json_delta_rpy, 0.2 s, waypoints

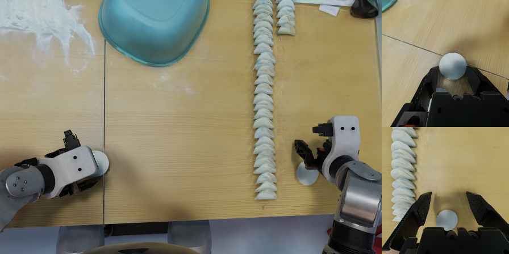R 200 -358 30, 49 0 -87, -1 -100 -1, 65. L 165 78 14, 22 -58 -78, -93 -36 1, 49. Camera 147 -3 703, 13 -15 -98, -3 -99 15

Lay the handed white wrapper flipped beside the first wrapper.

{"right": {"position": {"x": -4.8, "y": 0.2, "z": -0.7}}, "left": {"position": {"x": 0.0, "y": -0.2, "z": 0.2}, "rotation": {"roll": -0.1, "pitch": 0.0, "yaw": 0.0}, "grip": 0.80}}
